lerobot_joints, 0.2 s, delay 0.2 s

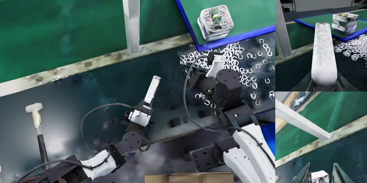R joints 4 48 31 -10 -16 40, 300 -243 196, 84 33 -43, -5 -74 -67, 27. L joints -70 110 41 61 -32 -5, 243 -98 125, 78 -61 -13, -61 -79 0, 22. Camera 56 -10 1047, 24 -7 -97, -27 -96 0
{"right_j1.pos": 3.6, "right_j2.pos": 47.7, "right_j3.pos": 31.0, "right_j4.pos": -10.1, "right_j5.pos": -16.1, "right_j6.pos": 39.8, "right_grip.pos": 27, "left_j1.pos": -70.1, "left_j2.pos": 109.8, "left_j3.pos": 40.5, "left_j4.pos": 60.5, "left_j5.pos": -31.9, "left_j6.pos": -5.0, "left_grip.pos": 22}

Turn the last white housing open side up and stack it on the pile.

{"right_j1.pos": 3.2, "right_j2.pos": 47.7, "right_j3.pos": 31.0, "right_j4.pos": -10.4, "right_j5.pos": -16.0, "right_j6.pos": 39.8, "right_grip.pos": 26, "left_j1.pos": -60.3, "left_j2.pos": 113.1, "left_j3.pos": 52.5, "left_j4.pos": 63.2, "left_j5.pos": -17.6, "left_j6.pos": -38.5, "left_grip.pos": 0}
